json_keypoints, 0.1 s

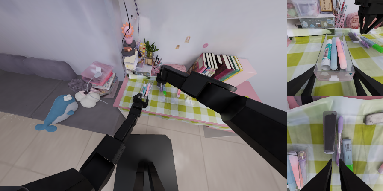R 650 -124 57, 10 -2 -99, -17 -99 0, 15. L 543 30 36, 92 -30 -25, -31 -95 0, 71. Base. Camera 216 25 598, 51 0 -86, 1 -100 0
{"right": {"points": [638.5, -121.8, 176.2, 653.2, -107.1, 56.8, 647.5, -141.5, 56.9]}, "left": {"points": [432.2, 66.0, 66.0, 528.7, -13.0, 35.6, 556.7, 73.9, 35.6]}, "base": [0.0, 0.0, 0.000]}

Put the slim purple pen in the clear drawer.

{"right": {"points": [641.1, -127.3, 172.9, 656.5, -113.9, 53.4, 650.4, -147.8, 53.7]}, "left": {"points": [432.2, 66.0, 65.9, 530.6, -7.6, 35.7, 555.0, 68.5, 35.7]}, "base": [0.0, 0.0, -0.001]}
